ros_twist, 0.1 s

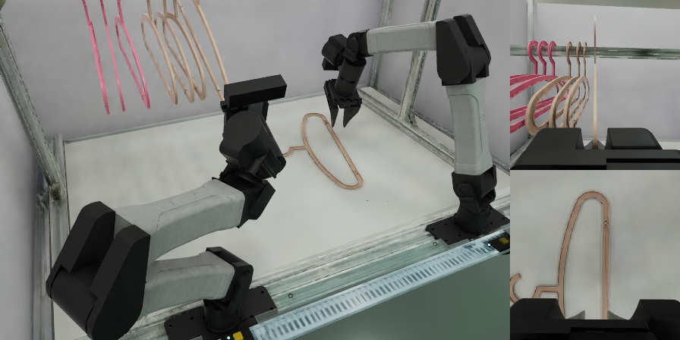R 405 -207 83, 34 -4 -94, -28 -96 -6, 32. L 231 191 300, 94 -3 33, -4 -100 3, 3. Camera -414 422 629, 75 -33 -58, -41 -91 0

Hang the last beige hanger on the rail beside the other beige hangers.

right_twist: {linear: {x: -0.003, y: -0.001, z: -0.005}, angular: {x: 0.00, y: 0.00, z: 0.00}}
right_gripper: {position: 0.034}
left_twist: {linear: {x: 0.003, y: -0.002, z: -0.002}, angular: {x: 0.02, y: 0.03, z: 0.01}}
left_gripper: {position: 0.000}
